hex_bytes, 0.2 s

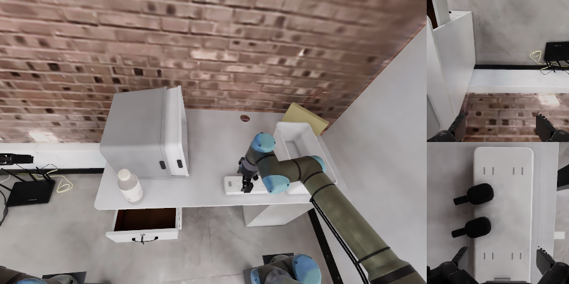R 237 801 383, 0 100 0, 8 0 -100, 87. L -568 622 328, -4 87 49, -100 1 -10, 88. Camera 850, 11 80 60, 99 -13 0

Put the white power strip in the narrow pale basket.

7FE807842800800800005800800800800800800000
